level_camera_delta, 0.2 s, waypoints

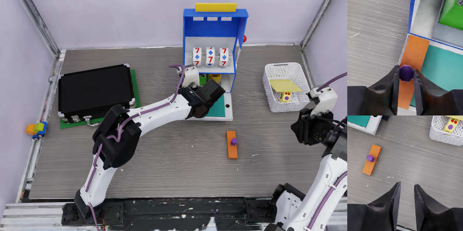R 346 720 370, -23 57 79, 96 0 28, 19. L 27 859 552, -22 60 77, 96 0 28, 20. Camera 970, -2 87 49, 100 2 0

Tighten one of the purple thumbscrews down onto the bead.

R500500500500500500501 L505498505501513500494
